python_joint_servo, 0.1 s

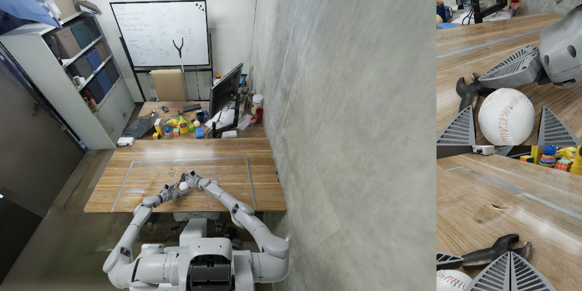R joints -3 8 -59 -43 37 -26 0, 687 248 33, 58 56 -59, 69 -72 0, 0. L joints 52 52 10 -95 -36 22 -28, 602 259 36, 68 -49 -54, -58 -81 0, 93. Camera -113 -42 1262, 68 2 -73, 0 -100 -3
right.servo_j([-0.045, 0.131, -1.028, -0.753, 0.643, -0.452, -0.005])
right.gripper.move(0.000)
left.servo_j([0.911, 0.901, 0.176, -1.652, -0.624, 0.389, -0.487])
left.gripper.move(0.093)

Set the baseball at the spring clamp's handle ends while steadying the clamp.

right.servo_j([-0.041, 0.135, -1.030, -0.745, 0.643, -0.463, -0.004])
left.servo_j([0.938, 0.917, 0.149, -1.680, -0.637, 0.398, -0.487])
left.gripper.move(0.095)
